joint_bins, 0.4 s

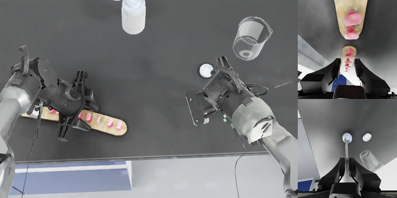R joints 28 106 -73 -27 59 -61, 367 -198 90, 30 -30 -91, 94 27 21, 7. L joints -11 118 -78 -28 61 -71, 349 136 32, -12 -40 -91, 96 -27 -1, 34. Camera 11 13 1044, 35 -2 -94, -5 -100 0

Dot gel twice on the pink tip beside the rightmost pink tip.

128 128 129 128 128 128 0 107 127 115 131 138 112 87
